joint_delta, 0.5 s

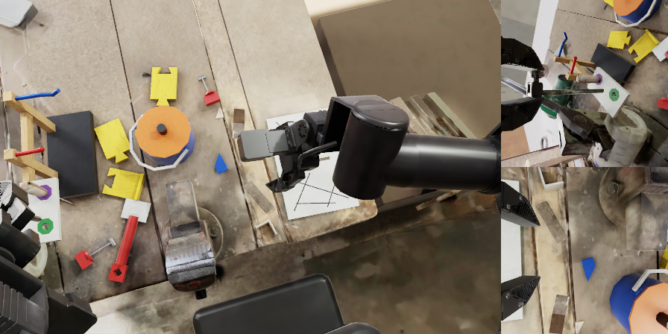R joints -63 -45 70 -125 -23 73 47, 405 -76 48, 9 33 -94, 99 -9 6, 70. L joints -168 91 -142 -148 -30 -9 -95, 392 335 320, 66 33 -68, -48 88 -3, 38. Camera 206 16 890, 24 -6 -97, -26 -97 0

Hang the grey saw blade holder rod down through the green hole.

R448540558561511507549499 L509507491495487501503462
